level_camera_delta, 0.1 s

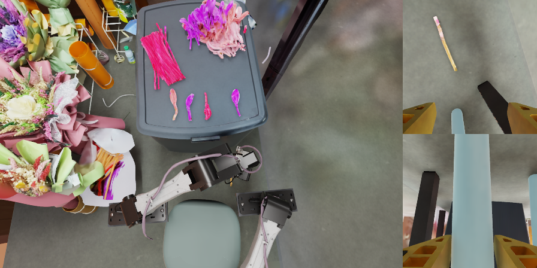R 86 1110 -231, 3 65 76, -100 6 -2, 35. L 174 1045 161, 25 97 6, 91 -22 -36, 59. Camera 822, -1 95 32, 100 1 0

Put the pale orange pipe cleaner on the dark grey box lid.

R500500500500500500465 L481560490497503501501
